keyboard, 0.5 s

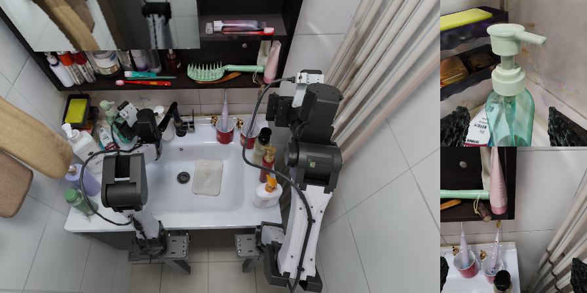R 180 463 429, 6 37 93, 100 0 -7, 94. L -386 744 593, -81 13 57, 57 -1 82, 59. Camera 946, -1 85 53, 100 1 0

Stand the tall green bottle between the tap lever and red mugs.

L> w1
